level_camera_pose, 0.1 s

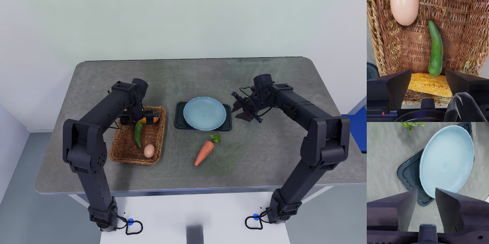R 217 757 564, -47 84 28, -71 -54 44, 26. L -181 776 519, -1 99 15, -100 -1 -3, 54. Camera 877, 0 83 56, 100 0 0
R554689391453584528429446544026 L455694380499599515400499497054

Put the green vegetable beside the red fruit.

R554688391452583528428445543026 L450694381499599514400500493055
